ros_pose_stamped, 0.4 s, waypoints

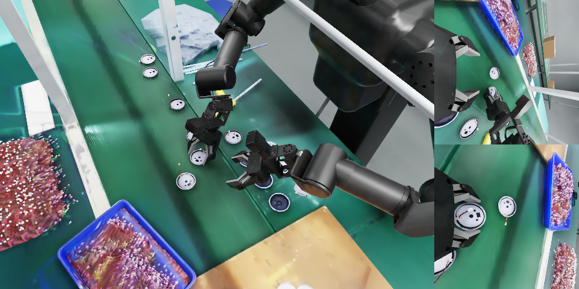R 402 -149 3, 53 20 -82, 34 -94 0, 66. L 366 17 114, 62 -53 -58, -65 -76 0, 81. Camera 644 456 963, -27 -52 -81, -88 48 -1
right_pose: {position: {x: 0.4024, y: -0.1488, z: 0.0034}, orientation: {x: -0.940, y: -0.167, z: -0.294, w: 0.052}}
right_gripper: {position: 0.0662}
left_pose: {position: {x: 0.3658, y: 0.0171, z: 0.1137}, orientation: {x: 0.833, y: -0.306, z: 0.432, w: 0.158}}
left_gripper: {position: 0.0814}

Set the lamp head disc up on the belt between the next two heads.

right_pose: {position: {x: 0.4028, y: -0.1726, z: 0.0759}, orientation: {x: -0.939, y: -0.166, z: -0.297, w: 0.051}}
right_gripper: {position: 0.0560}
left_pose: {position: {x: 0.3655, y: 0.0167, z: 0.1137}, orientation: {x: 0.831, y: -0.312, z: 0.433, w: 0.158}}
left_gripper: {position: 0.0818}
